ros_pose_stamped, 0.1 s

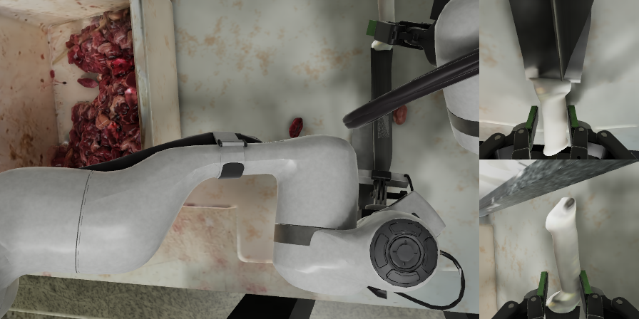R 608 -31 61, 32 65 -69, 3 -74 -67, 42. L 252 3 27, -22 14 -97, -8 -99 -12, 41. Camera 453 -14 841, -6 28 -96, -2 -96 -28
right_pose: {position: {x: 0.6079, y: -0.0308, z: 0.0612}, orientation: {x: -0.919, y: 0.043, z: -0.156, w: 0.359}}
right_gripper: {position: 0.0417}
left_pose: {position: {x: 0.2522, y: 0.0034, z: 0.0267}, orientation: {x: -0.991, y: 0.031, z: 0.113, w: 0.066}}
left_gripper: {position: 0.0410}

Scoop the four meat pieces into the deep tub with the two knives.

right_pose: {position: {x: 0.6085, y: -0.0139, z: 0.0656}, orientation: {x: -0.919, y: 0.040, z: -0.173, w: 0.351}}
right_gripper: {position: 0.0025}
left_pose: {position: {x: 0.2499, y: 0.0028, z: 0.0239}, orientation: {x: -0.993, y: 0.041, z: 0.110, w: 0.006}}
left_gripper: {position: 0.0009}
